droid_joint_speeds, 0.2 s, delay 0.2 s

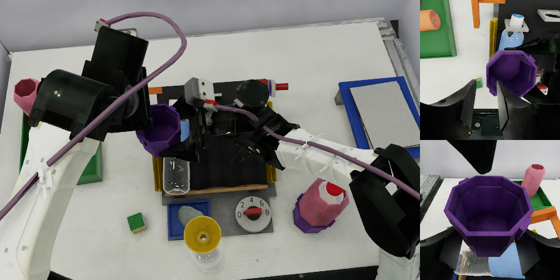R joints 36 115 75 41 -55 0, 351 114 216, 0 100 0, 100 0 0, 75. L joints -27 100 120 -78 -15 -23, 349 163 299, 57 1 -82, 0 -100 -1, 33. Camera 5 46 888, 43 -3 -90, -10 -99 -2

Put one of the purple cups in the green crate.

[0.00, 0.00, 0.00, 0.00, 0.00, 0.00, 0.60, -0.01, -0.10, -0.40, 0.26, -0.02, 0.00, 0.63]
